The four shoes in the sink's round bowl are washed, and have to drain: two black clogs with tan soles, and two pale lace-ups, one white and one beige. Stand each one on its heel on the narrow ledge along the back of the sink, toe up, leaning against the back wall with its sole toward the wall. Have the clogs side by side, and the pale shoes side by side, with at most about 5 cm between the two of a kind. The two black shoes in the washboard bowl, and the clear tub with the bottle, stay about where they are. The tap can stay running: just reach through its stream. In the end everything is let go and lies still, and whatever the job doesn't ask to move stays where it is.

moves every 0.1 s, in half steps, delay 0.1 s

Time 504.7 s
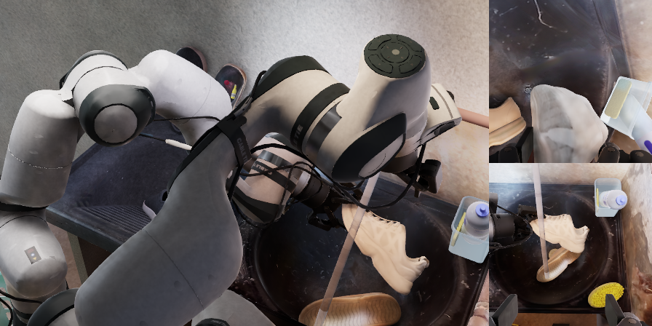C541 R564671436520591537588501452089e463657343 L569757502580560495560422521062e442648467

L443450468496508495490
L459472470494508496490
L467480474494506496490
L473478478496506495490
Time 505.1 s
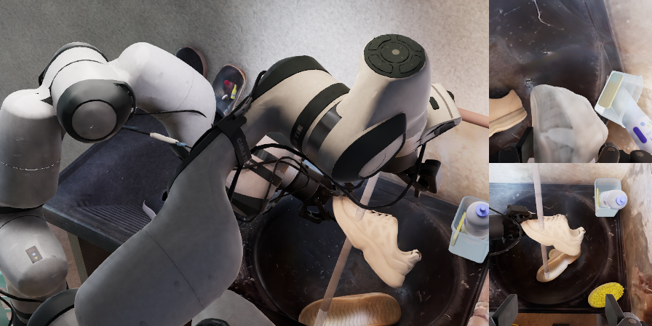C541 R564671436520591537588501452089e463657343 L565754500580560494560422521062e436643464

L475476484499504496490
L480478486
L486484490
L491492493
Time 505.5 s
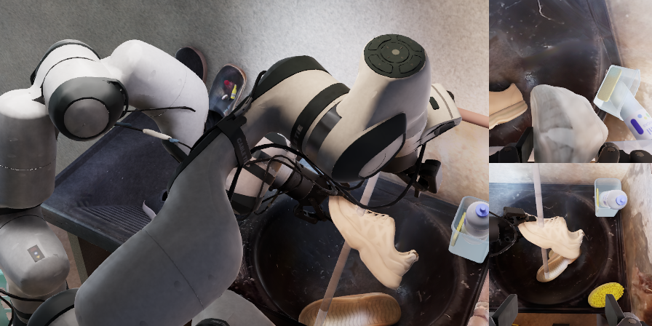C541 R564671436520591537588501452089e463657343 L562751499581558492559422521062e434641463

hold
L503504501
L506506504
L508504505
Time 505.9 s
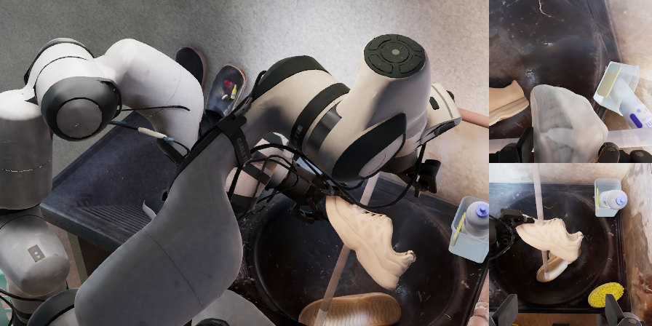C541 R564671436520591537588501452089e463657343 L561750498581558491559422520062e432640462

L508504505
L508504505
L508504505
L508504505
L508504505
L508502505
L507502506
L504500505
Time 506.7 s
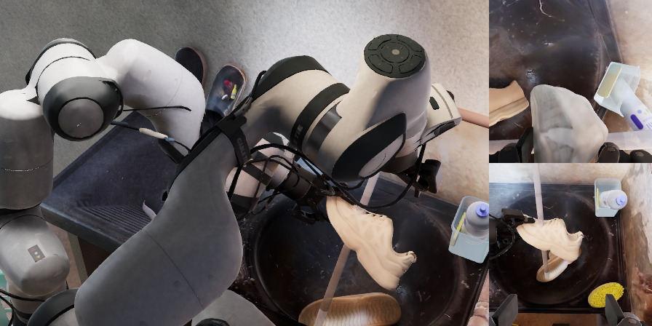C541 R564671436520591537588501452089e463657343 L561751498581558491559422520062e433641462

hold
hold
hold
hold
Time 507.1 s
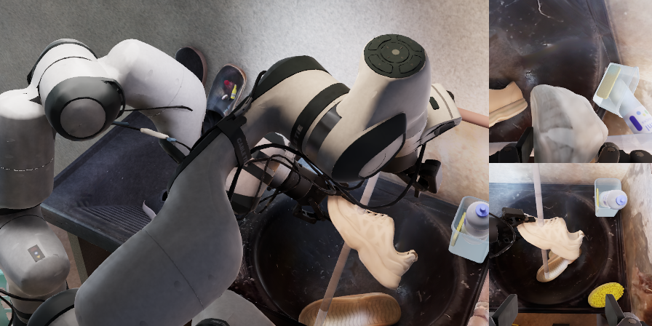C541 R564671436520591537588501452089e464657343 L562751498581558491559422521062e433641463

hold
R490502521496492501500 L489468504508512497490
R484506542492484501500 L477436508514526497490
R473508565487476505500 L464398513521540494490
R469510579485470506500 L450370516524546491490
R469508590484466508500 L436358511526548490490
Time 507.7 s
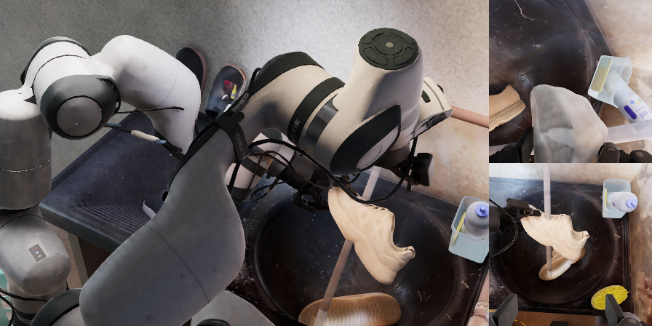C541 R560673443516592536591500459089e467654344 L562741502581557484558419502062e429639461

R469508595482462509500 L424360502526552490490
R468508599482460509500 L421370495526552490490
R466508600481458511500 L421380495526554490490
R464506600481458513500 L426388495527554486490
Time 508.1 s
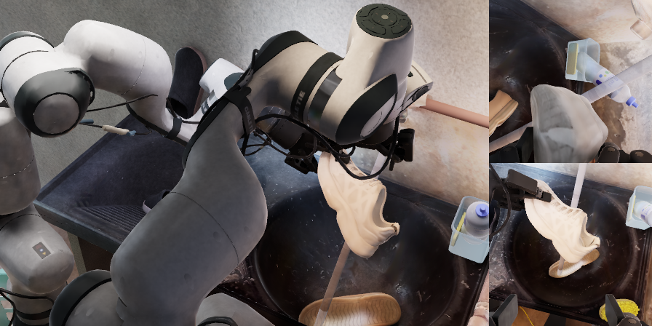C541 R554675457507595531597500477089e476647348 L554719506579555472549417476062e419635457

R464504600483458513500 L432392499528554483490
R467504595485460512500 L440394505528554479490
R468502593485460512500 L446396509528554479490
R469502584487462511500 L448402510528554477490
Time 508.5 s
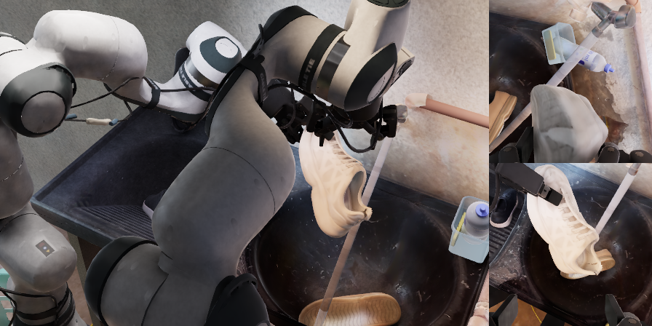C541 R548677471497597525600504497089e486639356 L545703507575552459532418453062e413633455

R471500579489466510500 L452408513527552475490
R475498571491468510500 L457420511523548477490
R477498564491472510500 L462432512520544478490
R478496557493474509500 L469446509517538481490
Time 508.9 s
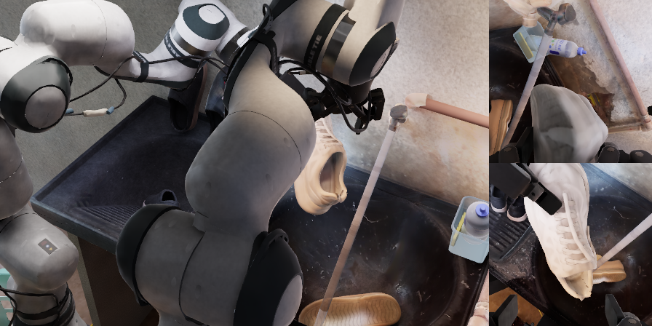C541 R544679482489597520599509512089e494634364 L538689510571549449508423437062e411633456

R481496552493476509500 L476458509513534483490
R487492535496484506500 L488476507509524488490
R492490520497490503500 L495490504504516494490
R496490508497494503500 L499500503502510499490
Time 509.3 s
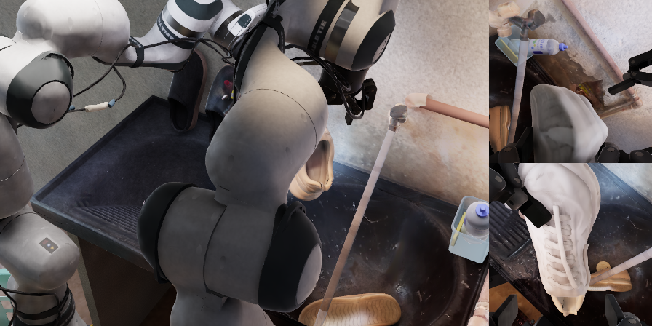C541 R542680488485597517597512520089e499632370 L535684511568547444495427432062e412633458

R497488499 L499504498498508501490
R497488497 L499504496498506501490
R499492498 L499502496498506501490
R502496499
